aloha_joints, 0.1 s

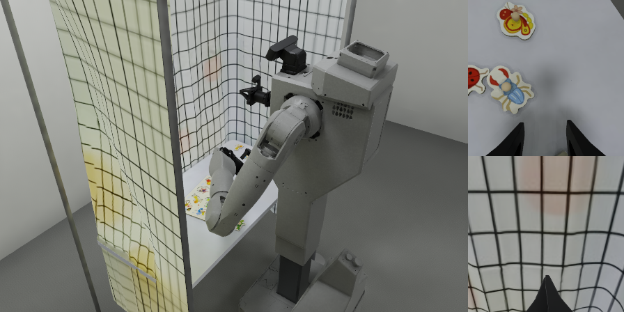R joints 14 -6 -4 139 -8 -36 -2, 508 -241 409, 100 2 -2, 2 -100 0, 0. L joints 18 29 -54 -103 -14 23 71, 352 -77 67, -27 -60 -76, -92 38 2, 36. Camera -586 1283 1305, 49 -66 -56, -80 -60 0
[0.319, 0.500, -0.939, -1.793, -0.252, 0.400, 1.236, 0.40, 0.244, -0.101, -0.070, 2.423, -0.139, -0.636, -0.029, 0.00]

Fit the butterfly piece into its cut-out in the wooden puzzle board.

[0.374, 0.431, -0.984, -1.739, -0.281, 0.378, 1.271, 0.41, 0.244, -0.101, -0.070, 2.423, -0.139, -0.636, -0.029, 0.00]
